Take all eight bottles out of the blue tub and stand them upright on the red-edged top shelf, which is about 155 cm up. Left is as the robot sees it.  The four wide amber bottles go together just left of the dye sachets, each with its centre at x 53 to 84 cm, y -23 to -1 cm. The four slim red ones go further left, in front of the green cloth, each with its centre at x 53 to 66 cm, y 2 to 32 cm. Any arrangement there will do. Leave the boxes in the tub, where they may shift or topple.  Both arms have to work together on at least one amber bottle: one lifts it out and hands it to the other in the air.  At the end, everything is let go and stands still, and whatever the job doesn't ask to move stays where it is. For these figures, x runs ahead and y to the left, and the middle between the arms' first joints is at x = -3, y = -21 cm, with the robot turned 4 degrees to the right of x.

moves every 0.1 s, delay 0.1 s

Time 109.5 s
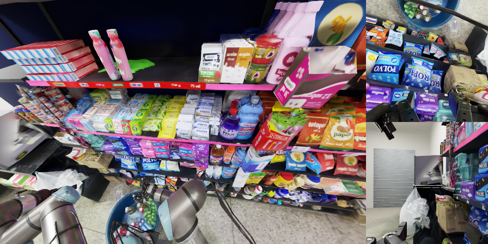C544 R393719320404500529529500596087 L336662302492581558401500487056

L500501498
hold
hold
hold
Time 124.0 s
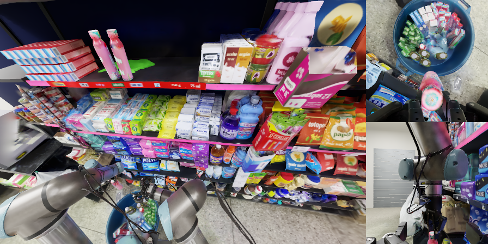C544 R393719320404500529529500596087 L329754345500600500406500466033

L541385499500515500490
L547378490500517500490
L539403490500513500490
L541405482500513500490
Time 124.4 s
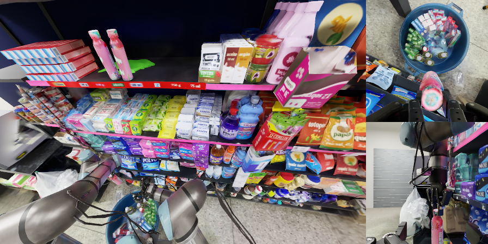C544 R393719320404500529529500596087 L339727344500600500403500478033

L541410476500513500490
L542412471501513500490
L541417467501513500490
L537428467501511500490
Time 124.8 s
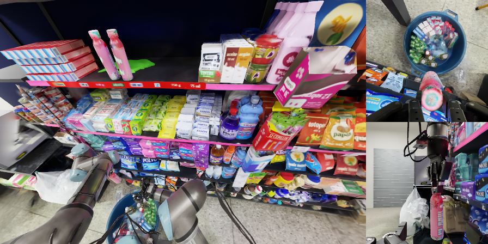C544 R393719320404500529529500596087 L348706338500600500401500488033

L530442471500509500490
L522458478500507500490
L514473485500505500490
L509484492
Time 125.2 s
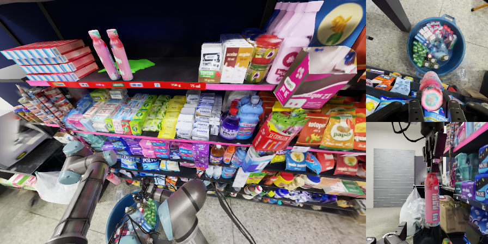C544 R393719320404500529529500596087 L355693332500600500400500495033

L505491496
L503495499
L501497500
hold
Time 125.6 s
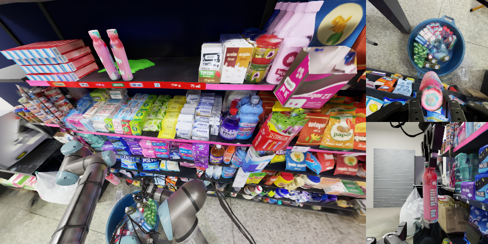C544 R393719320404500529529500596087 L356691331500600500400500496033

hold
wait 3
R494501503
R479503510
R457505519
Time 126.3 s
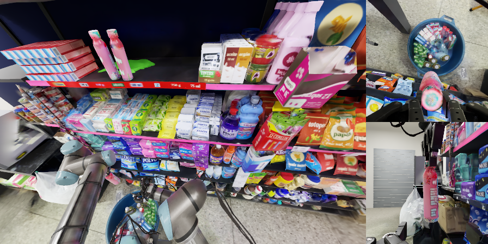C544 R392719320404500529529500596087 L356691331500600500400500497033

R434507527
R414506531
R403503530
R401500524
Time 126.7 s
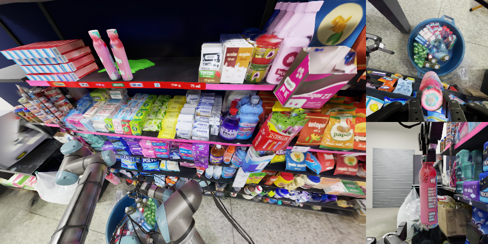C544 R376720327404500529529500596087 L356691331500600500400500497033

R410497517
R429496510
R452497505
R472499502
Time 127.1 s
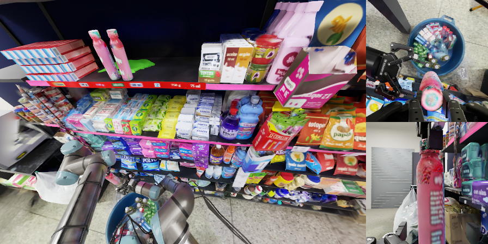C544 R355720331404500529529500596087 L356691331500600500400500497033

R485500501
R493501500
R497501500
R498501500
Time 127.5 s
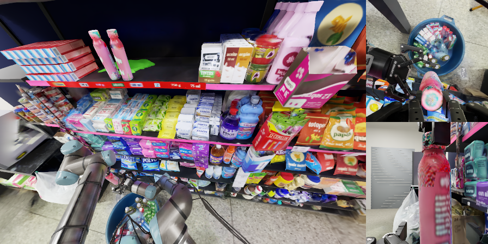C544 R352719331404500529529500596087 L356691331500600500400500497033

hold
hold
hold
R501500500500500500460
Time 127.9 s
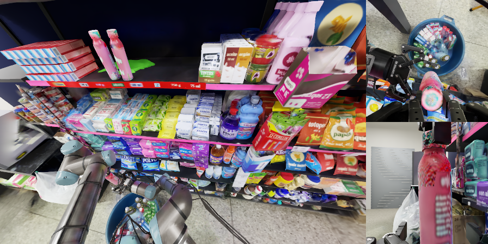C544 R351720331404500529529500596087 L356691331500600500400500497033

R501499500500500500460
R501499500500500500460
hold
R501498500500500500460
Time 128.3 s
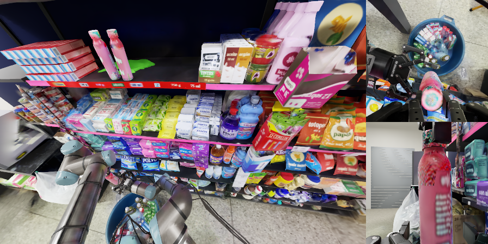C544 R352720331404501529529500596064 L356691331500600500400500497033

R500498500500500500460
R500497500500500500460
R500497500500500500460
R500498500500500500460 L500500500502500500525
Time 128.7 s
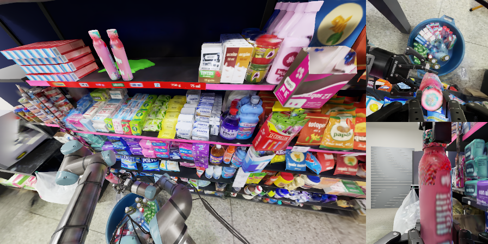C544 R352720331404501529529500596044 L356691331500600500400500497033

R500498501501500500460 L500500500504500500525
R500498501501500500460 L500500501512500501525
L500500502520500501525
L500500503526500501524
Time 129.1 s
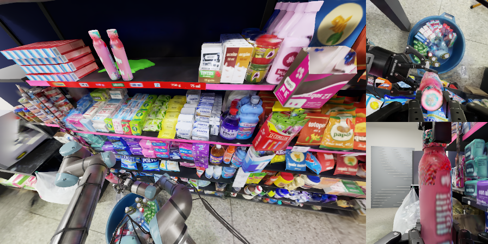C544 R352719331404501529529500596044 L356691331500600506400500496049

L500499504530500501509
L500499504532500501500
L501498504533500501500
L501498503534500502500
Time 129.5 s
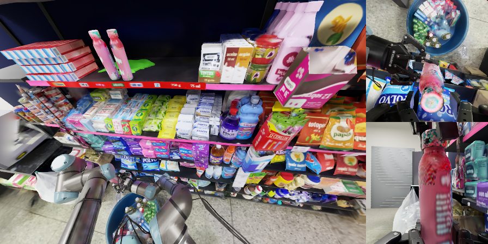C544 R352719331404501529529499596044 L356691332499595531400500496058

R500502499 L501498503534500502500
R500502499 L500497503535500502500
R500502499 L500497502535500502500
R500502499 L500497502535500502500
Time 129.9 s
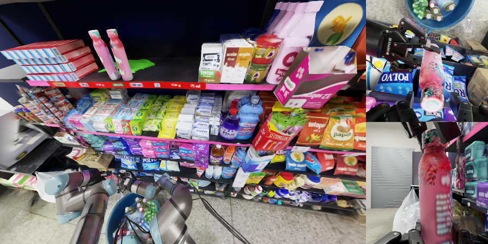C544 R352719331404500529529499596044 L356691333498582557400500496058

R500502500 L501496502534500502500
L501497501534501501500
L501497501534501501500
L501497500534501501500
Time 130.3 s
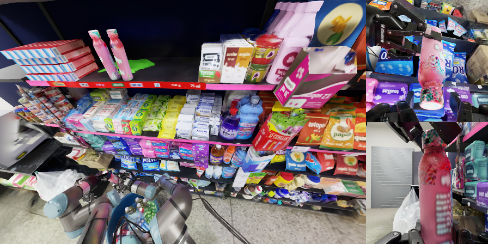C544 R352719331404501529529499596044 L356690334497562578400500496058

L502497500534500501500
L502497500534500502500
L502497499534500502500
L502497499534500502500
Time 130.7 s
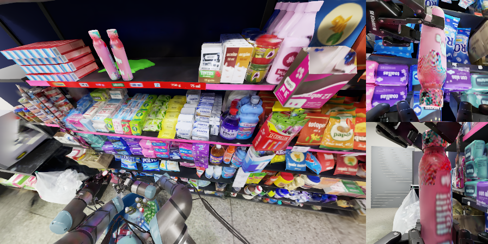C544 R352719331404501529529500596044 L356689335496538592400500496058

L502497499535500501500
L502498499527500501460
L502499500519501501460
L502500500511501501460
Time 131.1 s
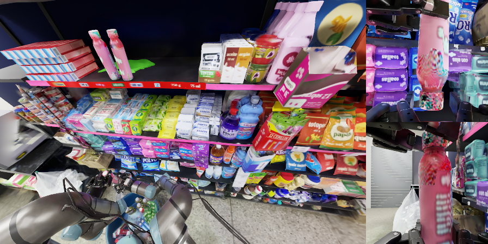C544 R352719331404501529529500596044 L356688335496514599400500496058

L501501500506501500490
L501501500503500500460
L500501501501500500466
L500501501500500500467
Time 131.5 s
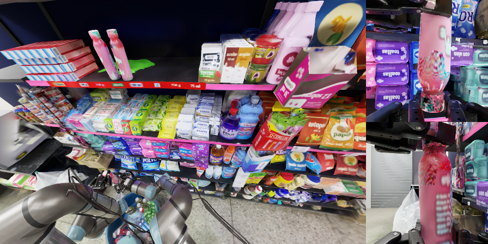C544 R352719331404501529529500596044 L356688335496508600400500496033

L500501501499500500467
R500499500500500501540
R500498499500500501540
R500498499500500501540
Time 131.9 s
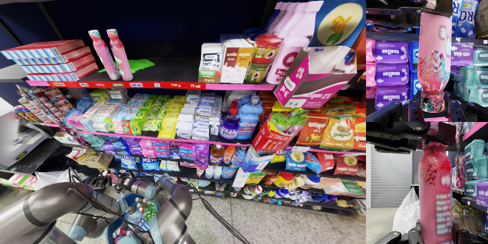C544 R352720331404501529529500596044 L356688335496509600400500496033

R500497499500500501540
R500498499500500500540
R500501500499500499528
R500501500500500499513
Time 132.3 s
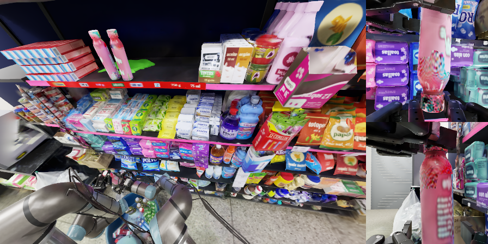C544 R352719331404500529529500596084 L356689335496509600400500496033

hold
hold
hold
R505501500
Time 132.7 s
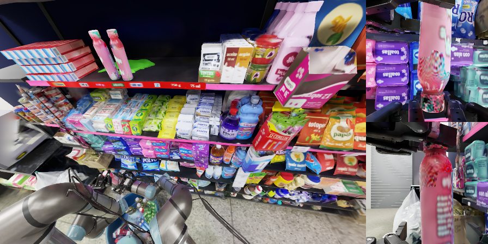C544 R352719331404501529529500596087 L356688335496509600400500496033

R520502499
R541504496
R565505492
R585504484
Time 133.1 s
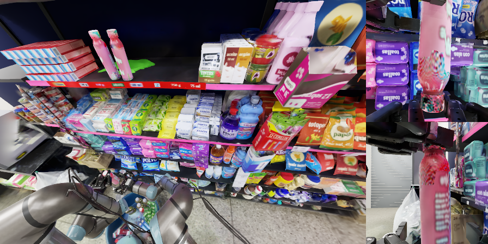C544 R358720331404501529529500596087 L356688335496509600400500496033

R597502476
R600498469
R592495467
R573494471
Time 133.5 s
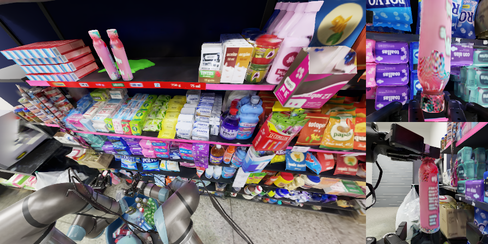C544 R380720325404501529529500596087 L356688335496509600400500496033

R549495479
R529497487
R515498493
R508499497
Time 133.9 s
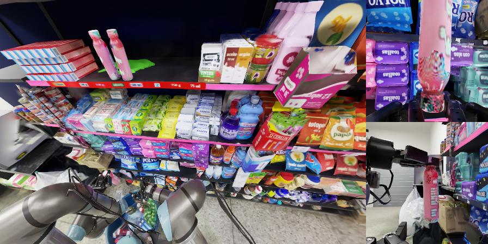C544 R392719320404501529529500596087 L356688335496509600400500496033

R503499499
hold
R498500502
R497500502
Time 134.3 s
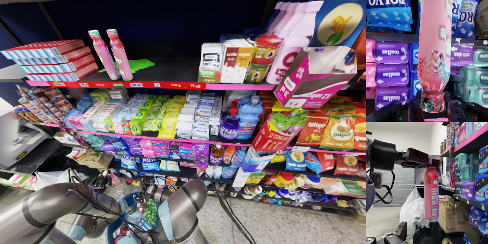C544 R393719319404500529529499596087 L356688335496509600400500496033

R497501502
R498501501
R498502500
R499503500
R500502499
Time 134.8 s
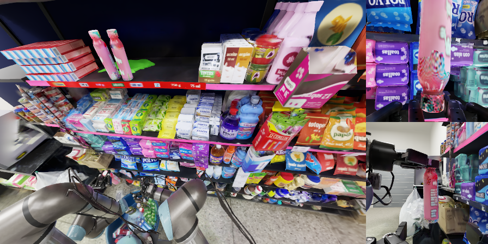C544 R392719320404500529529499596087 L356688335496509600400500496033

hold
hold
hold
hold
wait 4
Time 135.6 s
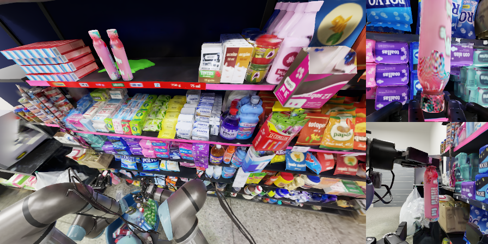C544 R393719319404501529529500596087 L356688335496509600400500496033

L499499501
L496498504
L492495510
L488491517
L483485524
L478479531
